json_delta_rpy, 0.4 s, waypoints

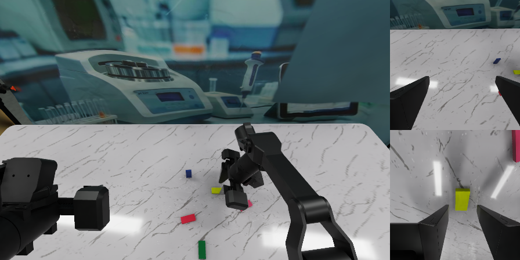R 484 -91 33, 1 41 -91, -100 2 0, 36. L 352 220 276, 75 -1 -66, -1 -100 0, 86. Camera 182 -11 619, 69 1 -72, 1 -100 -1

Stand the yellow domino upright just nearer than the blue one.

{"right": {"position": {"x": 0.4, "y": -0.1, "z": -18.1}, "rotation": {"roll": 0.7, "pitch": 0.4, "yaw": 0.0}, "grip": 0.44}, "left": {"rotation": {"roll": 0.0, "pitch": 0.0, "yaw": 0.1}}}
